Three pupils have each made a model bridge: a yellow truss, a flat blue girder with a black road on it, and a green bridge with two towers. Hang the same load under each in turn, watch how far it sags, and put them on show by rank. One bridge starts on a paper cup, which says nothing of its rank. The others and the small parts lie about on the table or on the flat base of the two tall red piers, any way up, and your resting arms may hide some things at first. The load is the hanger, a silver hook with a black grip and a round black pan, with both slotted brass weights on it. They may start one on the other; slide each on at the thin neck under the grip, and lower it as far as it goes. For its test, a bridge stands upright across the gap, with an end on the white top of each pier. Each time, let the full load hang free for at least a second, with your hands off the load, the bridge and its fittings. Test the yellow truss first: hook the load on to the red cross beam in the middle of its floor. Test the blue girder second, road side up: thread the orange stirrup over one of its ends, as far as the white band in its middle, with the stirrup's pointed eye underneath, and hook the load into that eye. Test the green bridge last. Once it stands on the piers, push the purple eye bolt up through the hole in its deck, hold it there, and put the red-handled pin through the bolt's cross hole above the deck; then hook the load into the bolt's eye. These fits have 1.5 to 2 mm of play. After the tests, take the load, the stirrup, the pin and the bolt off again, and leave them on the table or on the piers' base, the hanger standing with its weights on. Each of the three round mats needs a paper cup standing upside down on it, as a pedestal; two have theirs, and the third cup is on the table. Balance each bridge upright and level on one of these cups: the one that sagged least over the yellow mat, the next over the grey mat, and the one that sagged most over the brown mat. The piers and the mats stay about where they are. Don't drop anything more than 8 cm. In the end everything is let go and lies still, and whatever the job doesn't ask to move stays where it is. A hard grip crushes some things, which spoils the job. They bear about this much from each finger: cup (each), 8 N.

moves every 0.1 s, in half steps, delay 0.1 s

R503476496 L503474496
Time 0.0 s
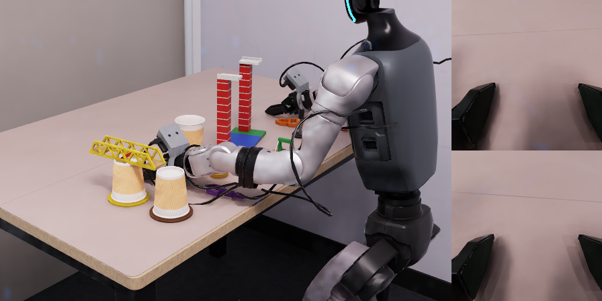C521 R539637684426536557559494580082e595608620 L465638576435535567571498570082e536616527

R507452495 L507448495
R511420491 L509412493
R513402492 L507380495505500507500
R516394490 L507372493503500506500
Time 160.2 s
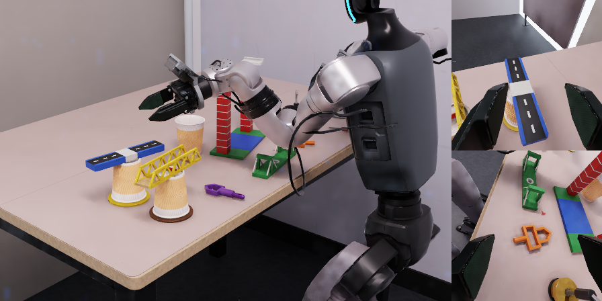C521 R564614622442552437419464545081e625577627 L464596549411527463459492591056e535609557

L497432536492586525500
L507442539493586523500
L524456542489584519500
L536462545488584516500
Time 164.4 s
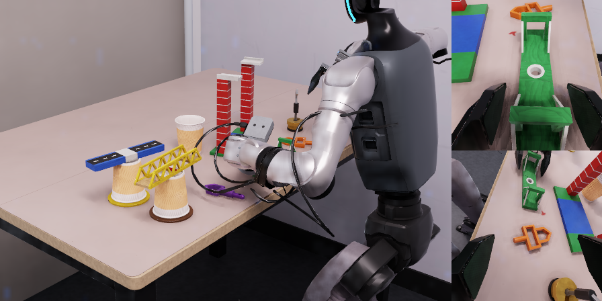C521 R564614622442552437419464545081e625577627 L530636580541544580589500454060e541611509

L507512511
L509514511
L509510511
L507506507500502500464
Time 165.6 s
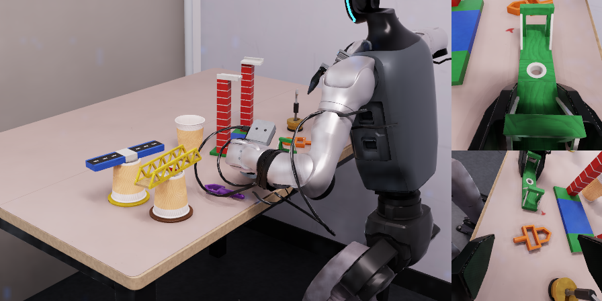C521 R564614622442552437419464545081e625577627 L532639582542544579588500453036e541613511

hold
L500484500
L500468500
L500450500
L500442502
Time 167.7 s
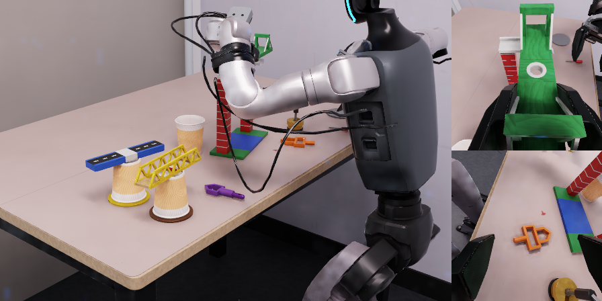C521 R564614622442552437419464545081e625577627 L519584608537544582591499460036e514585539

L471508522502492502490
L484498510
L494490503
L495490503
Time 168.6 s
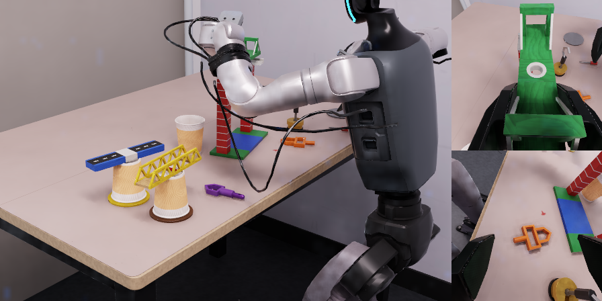C521 R564614622442552437419464545081e625577627 L513587614532545584593499465036e514585542

hold
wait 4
L500508500
L500516500
L500520500
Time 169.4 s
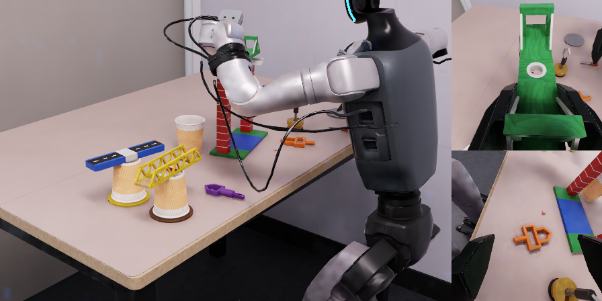C521 R564614622442552437419464545081e625577627 L513586614532544584594500465036e514585542

L502520500
L502520502
L502520502
L502520500
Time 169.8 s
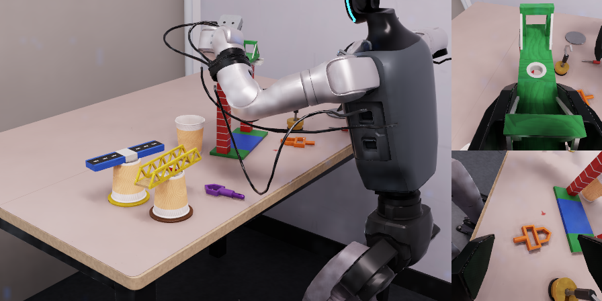C521 R564614622442552437419464545081e625577627 L512589614531544584594500465036e515587542

L502516500
L504510501
L504506501498502500522
L502508498498502500522
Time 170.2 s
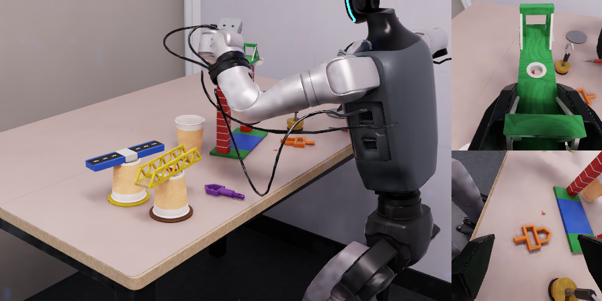C521 R564614622442552437419464545081e625577627 L512591614531544584594500465038e515588542

L502508498498502500515
L502506500
L500506498
L500506498
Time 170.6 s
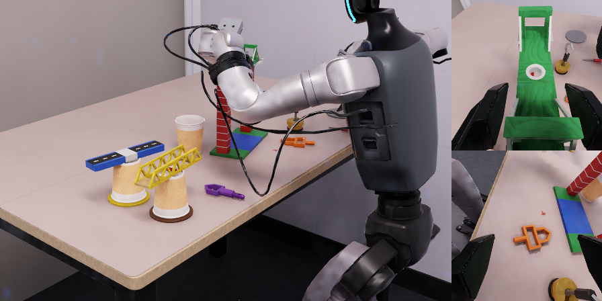C521 R564614622442552437419464545081e625577627 L513591614532544584593500464056e515588542

L500504498
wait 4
L497488492
L494474483
L491462475
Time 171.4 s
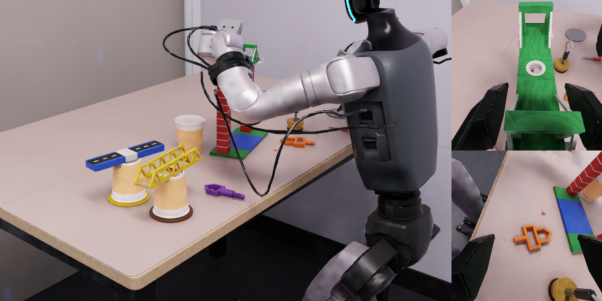C521 R564614622442552437419464545081e625577627 L512591613532545584593500464056e515588541

L493452475
L495450477
L497450479503500496500
L491436481501494494500
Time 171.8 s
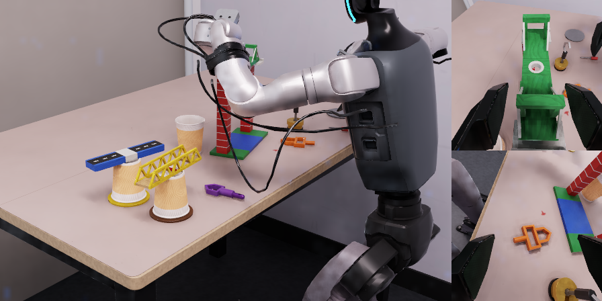C521 R564614622442552437419464545081e625577627 L510585609531546583594501465056e514584539

L484424482499490492500
L473436478497486492507
L463464473495484489507
L445502462495482493507
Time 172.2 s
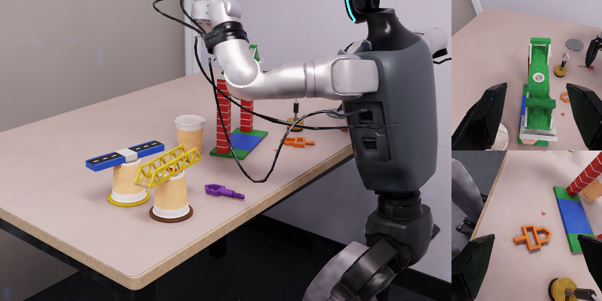C521 R564614622442552437419464545081e625577627 L507573606528545585595499470059e513575539

L434524454496480499500
L423550447497482504505
L421564445497484506500
L425572455497486508506
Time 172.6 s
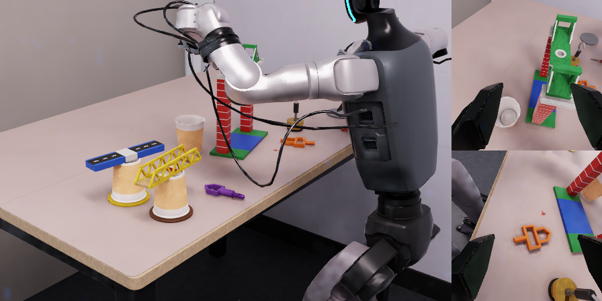C521 R564614622442552437419464545081e625577627 L497577597519548586598495481066e513576532

L430576466494488511500
L445588490488490511506
L454598508484490510500
L474608529481492505505
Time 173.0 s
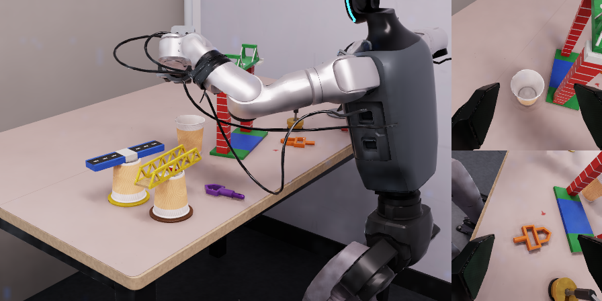C521 R564614622442552437419464545081e625577627 L484594591510553584599498490074e514582529

L483608536479492505500
L493590535483494504500
L498572532487494504500
L500554526494496503500
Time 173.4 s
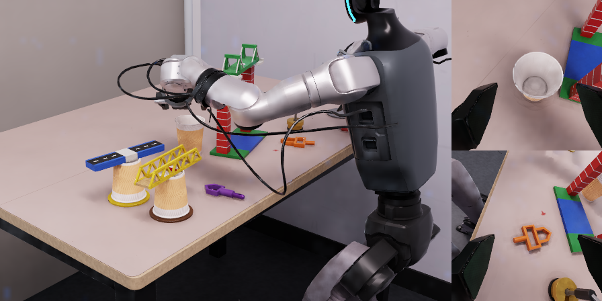C521 R564614622442552437419464545081e625577627 L482612597506562578600499494078e515588535

L505544525
L505538523
L505534523
L502522514
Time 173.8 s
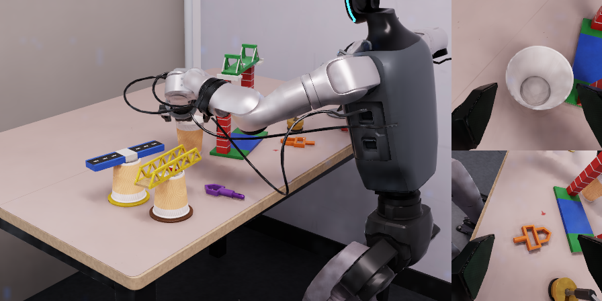C521 R564614622442552437419464545081e625577627 L483619601504564577600500495078e515591538

L501510506
hold
hold
hold
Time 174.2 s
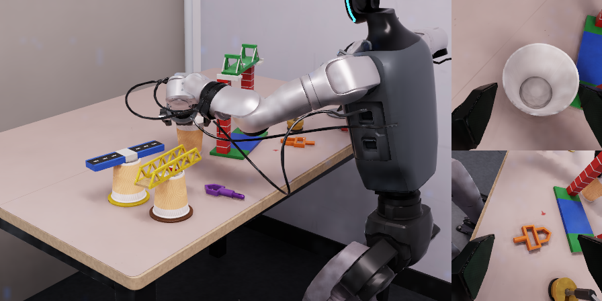C521 R564614622442552437419464545081e625577627 L483622602504564577600500495078e516592539

hold
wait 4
L501510506
L503522510
L502530512502498502500
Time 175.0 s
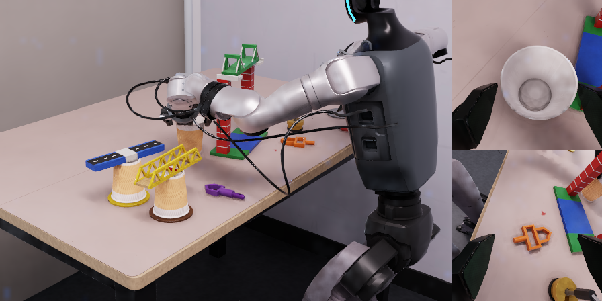C521 R564614622442552437419464545081e625577627 L484623603504564577600500495078e516593540

L499530508
L499520506
L497514506
L495516503
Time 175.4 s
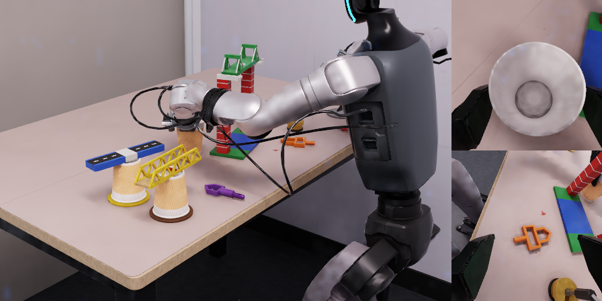C521 R564614622442552437419464545081e625577627 L484627605503563577600501495078e517595541

L497516506
L497516506
L497512506
L497510506
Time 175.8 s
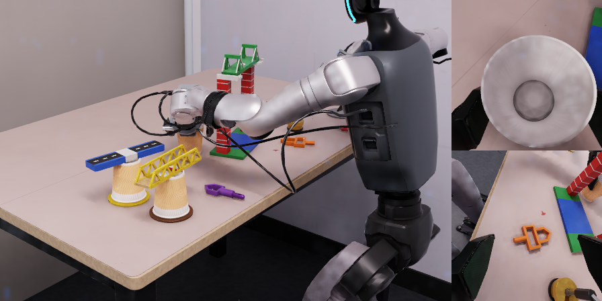C521 R564614622442552437419464545081e625577627 L484630606503563577600501496078e518595543

L495504503500500502495
L495498503500500502495
L496496501500500502495
L500496502500500502495
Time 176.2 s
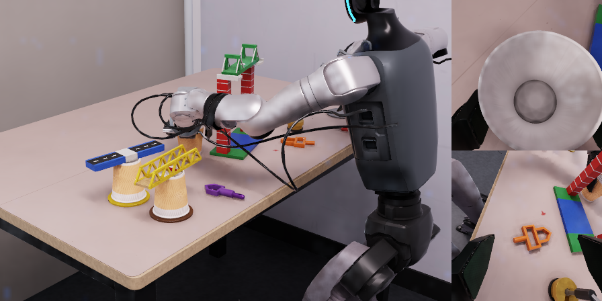C521 R564614622442552437419464545081e625577627 L484631607503564577600501496073e518596544

L500496502500500502495
hold
hold
hold
